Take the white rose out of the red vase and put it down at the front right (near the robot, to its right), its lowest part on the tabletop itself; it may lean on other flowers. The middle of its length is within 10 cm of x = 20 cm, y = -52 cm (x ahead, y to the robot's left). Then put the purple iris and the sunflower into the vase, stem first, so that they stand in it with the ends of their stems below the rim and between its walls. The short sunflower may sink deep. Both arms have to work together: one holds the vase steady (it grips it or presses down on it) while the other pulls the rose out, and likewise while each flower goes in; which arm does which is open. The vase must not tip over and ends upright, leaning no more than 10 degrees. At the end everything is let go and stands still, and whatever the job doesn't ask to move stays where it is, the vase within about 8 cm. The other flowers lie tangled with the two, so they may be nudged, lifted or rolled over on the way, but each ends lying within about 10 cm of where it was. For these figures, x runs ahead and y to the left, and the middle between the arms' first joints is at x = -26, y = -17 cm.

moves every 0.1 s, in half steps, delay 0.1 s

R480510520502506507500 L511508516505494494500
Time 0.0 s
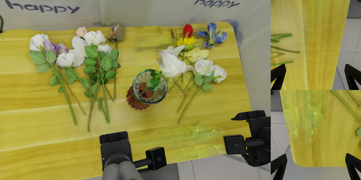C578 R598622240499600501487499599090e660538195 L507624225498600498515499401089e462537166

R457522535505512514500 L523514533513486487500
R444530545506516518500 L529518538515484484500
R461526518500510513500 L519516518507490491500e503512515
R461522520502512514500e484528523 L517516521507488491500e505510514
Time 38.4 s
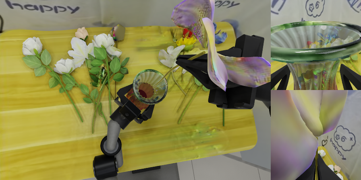C578 R528559273403505524523495597003e642577209 L532628274568500573573501432069e515620149

L500500500500500500490
L500500500500500500490
L500500500500500500490
L501500498500500500495
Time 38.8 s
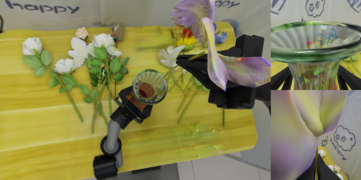C578 R528559273403505524523495597003e642577209 L532628274568500573573501432064e515620149

L501500498500500500495
R494530501498500496500 L500500500500500500495
R490560503498500493500 L500500500500500500505
R492554504
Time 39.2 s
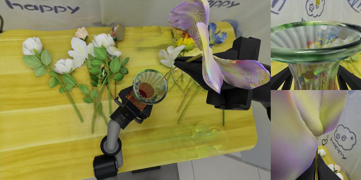C578 R527564273403508524523494597003e642577209 L532628274568500573573501432064e515620149

R495554506495500496500
R492560504492500494500
R492558504492500494500
R495564506491500493500
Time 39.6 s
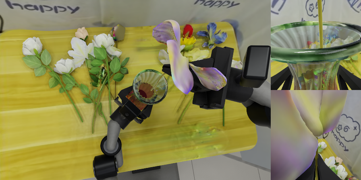C578 R526576274404514523523497597003e641580208 L532628274568500573573501432064e515620149

R495568506489500491500
R495566504489500491500
R495568504489500491500
R494568505489500491500
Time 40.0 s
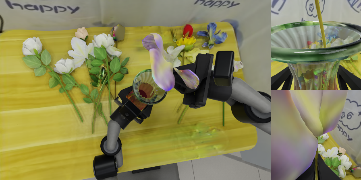C578 R525587275405520523523501597003e639581208 L532628274568500573573501432064e515620149

R494564505489500491500
R494556501491500493500
R495544504495500496500
R494542501494500498500
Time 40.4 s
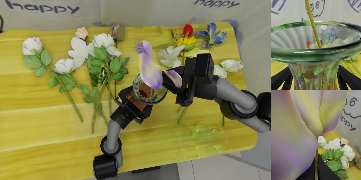C578 R524597276406526522524504597003e637583208 L532628274568500573573501432064e515620149

R497536500
R496524499
R494518501
R494518501
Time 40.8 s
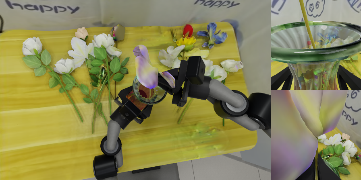C578 R524603277406527522524506597003e636585208 L532628274568500573573501432064e515620149

R496514499
R496514499
R496514499
R496514499
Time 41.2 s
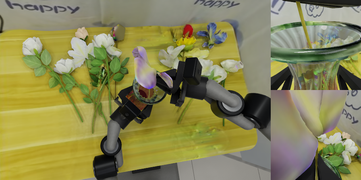C578 R524605277406527522524506597003e636586208 L532628274568500573573501432064e515620149

R496512499
R496506499
R497504498
hold
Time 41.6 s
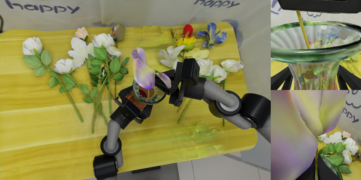C578 R524606277406527522524506597003e635586207 L532628274568500573573501432064e515620149

R497502498
hold
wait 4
R500500500500500500528
R500500500500500500528
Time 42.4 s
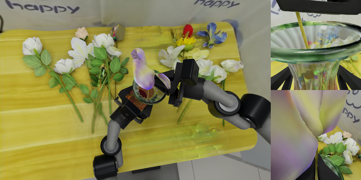C578 R524607277406527521524507597011e635587207 L532628274568500573573501432064e515620149

R500500500500500500519
hold
hold
hold
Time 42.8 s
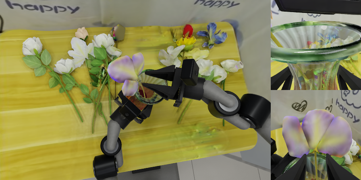C578 R524607277406527521524507597030e635586207 L532628274568500573573501432064e515620149

hold
R526490495
R551480489
R568478497
